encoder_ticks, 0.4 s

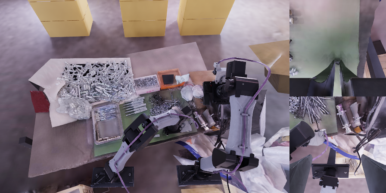R joints -11 85 110 -88 -6 -10, 269 -273 312, 44 1 -90, 1 -100 -1, 87. L joints -55 125 91 -56 0 29, 229 -67 12, -1 1 -100, -99 -10 0, 8. Camera -105 46 986, 52 1 -85, -2 -100 -2
1924,3017,3295,1042,1985,1932,87,1423,3475,3084,1406,2048,2379,8

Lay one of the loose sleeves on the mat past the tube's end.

1924,3017,3295,1042,1985,1932,87,1424,3480,3154,1333,2048,2379,30
